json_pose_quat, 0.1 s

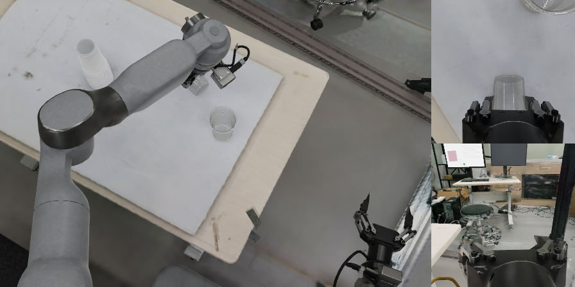R 535 -214 147, 95 13 -28, 14 -99 0, 88. L 636 353 43, 8 22 -97, -93 36 0, 50. Camera 120 10 1271, 29 16 -94, 47 -88 0
{"right": {"position": [0.535, -0.214, 0.147], "rotation": [0.043, -0.797, -0.056, -0.599], "gripper": 0.088}, "left": {"position": [0.636, 0.353, 0.043], "rotation": [0.096, -0.562, 0.819, 0.066], "gripper": 0.050}}

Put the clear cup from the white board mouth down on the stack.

{"left": {"position": [0.636, 0.355, 0.060], "rotation": [0.095, -0.565, 0.817, 0.060], "gripper": 0.048}}
